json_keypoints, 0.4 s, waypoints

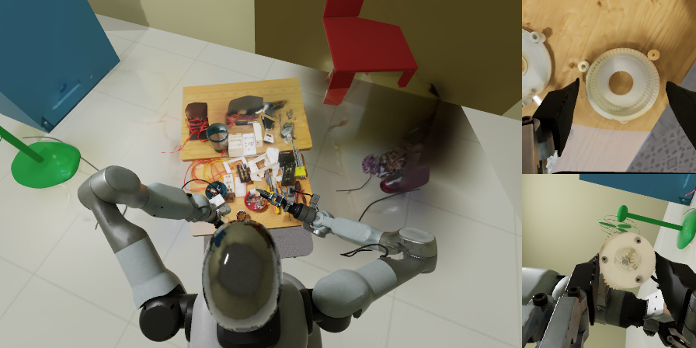R 438 -39 230, 45 88 15, 26 3 -97, 40. L 378 135 17, 10 -18 -98, -87 -50 0, 67. Camera -19 -21 1247, 47 -3 -88, -4 -100 1
{"right": {"points": [383.9, -144.8, 212.4, 429.8, -39.8, 258.7, 445.2, -38.0, 200.9]}, "left": {"points": [366.3, 157.1, 133.8, 340.7, 113.3, 16.7, 416.1, 156.5, 16.3]}}

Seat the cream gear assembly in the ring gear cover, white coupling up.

{"right": {"points": [383.9, -144.9, 212.4, 431.2, -39.6, 253.3, 443.7, -38.2, 206.2]}, "left": {"points": [368.1, 159.0, 159.5, 342.1, 111.4, 43.8, 417.6, 155.9, 41.7]}}
